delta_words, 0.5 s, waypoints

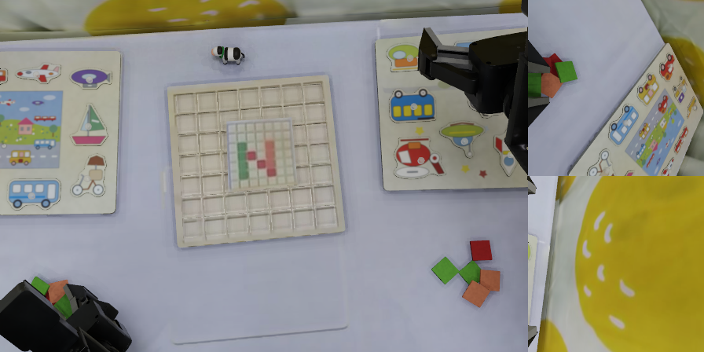R 221 621 311, -14 59 80, 98 -1 18, 107. L -240 793 26, -48 74 47, 70 0 72, 24. Camera 837, 0 97 23, 100 0 0

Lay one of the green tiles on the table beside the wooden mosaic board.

L right 68 up 31 away 71 tipaway 5 cw 34 tipleft 3 close 7
